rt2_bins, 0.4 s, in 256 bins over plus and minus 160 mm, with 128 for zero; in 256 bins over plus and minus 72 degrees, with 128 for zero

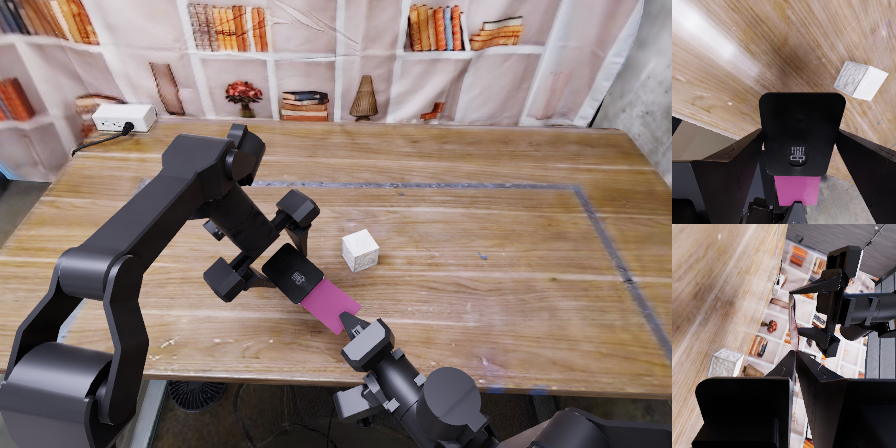R 339 15 130, 80 60 -1, -19 27 95, 0. L 427 113 131, 7 -38 -92, 66 -67 33, 60. Camera 50 28 644, 68 1 -73, 2 -100 0

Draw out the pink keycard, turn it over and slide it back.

0 128 133 127 129 127 124 255 129 130 128 128 128 128 196
